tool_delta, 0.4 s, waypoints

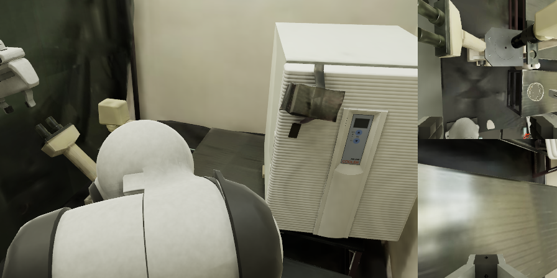R -43 609 586, 43 89 -18, 82 -46 -35, 0. L -514 365 829, 33 94 -11, 89 -35 -31, 78. Camera 847, 0 49 87, 100 0 0

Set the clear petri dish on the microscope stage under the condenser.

R497487513499501497500 L500500500500500500501
